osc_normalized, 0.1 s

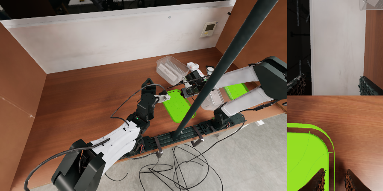R 260 -176 19, 49 5 -87, 8 -100 -1, 23. L 236 94 214, 95 -32 -1, -1 1 -100, 57. Camera -168 234 667, 59 -16 -79, -26 -96 0

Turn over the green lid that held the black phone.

[0.000, 0.000, 0.000, 0.000, 0.000, 0.000, 0.65, 0.000, 0.000, 0.000, 0.000, 0.000, 0.000, -0.26]
